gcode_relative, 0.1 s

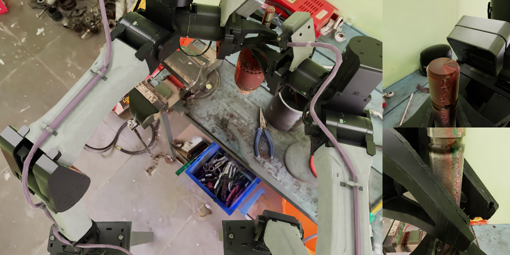R 342 -174 381, 73 67 -15, 67 -74 2, 15. L 339 -183 425, -4 -99 -15, -100 4 -2, 15. Camera 9 -47 816, 36 1 -93, -1 -100 -1

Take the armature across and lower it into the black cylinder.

T1 G91 G1 X2.6 Y-2.9 Z-6.2 A-0.9 B0.3 C-0.7 S0.4
T2 G91 G1 X-4.4 Y2.9 Z13.9 A-1.2 B0.0 C-0.5 S0.0
